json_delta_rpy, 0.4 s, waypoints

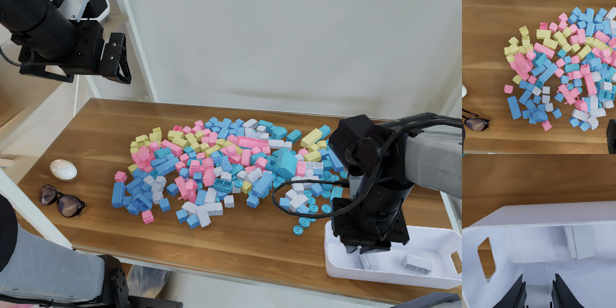R 147 -166 70, -3 -1 -100, -4 -100 1, 18. L 273 270 315, 48 0 -88, -1 -100 0, 98. Camera -106 -14 559, 67 13 -73, 13 -99 -6

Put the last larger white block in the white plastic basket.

{"right": {"position": {"x": 3.3, "y": -0.7, "z": -48.6}, "rotation": {"roll": 0.5, "pitch": -0.3, "yaw": 2.0}, "grip": 0.06}, "left": {"position": {"x": 0.1, "y": 0.0, "z": 0.1}}}
